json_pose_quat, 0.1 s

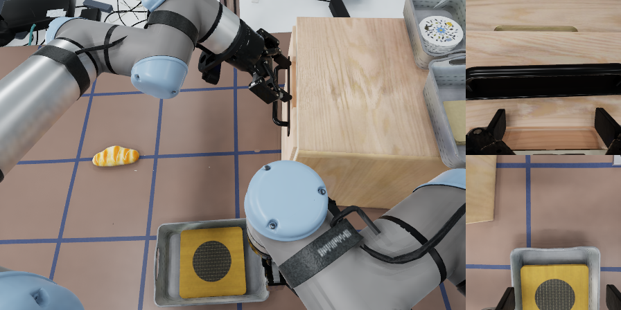R 253 -64 228, 0 0 -100, -100 -4 0, 88. L 582 -127 287, -7 -71 -71, 100 -9 0, 88. Camera 175 -26 807, 42 4 -91, -2 -100 -5
{"right": {"position": [0.253, -0.064, 0.228], "rotation": [0.002, 0.722, -0.692, -0.001], "gripper": 0.088}, "left": {"position": [0.582, -0.127, 0.287], "rotation": [0.258, 0.683, 0.621, -0.284], "gripper": 0.088}}

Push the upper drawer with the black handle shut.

{"left": {"position": [0.582, -0.129, 0.287], "rotation": [0.259, 0.683, 0.621, -0.284], "gripper": 0.089}}
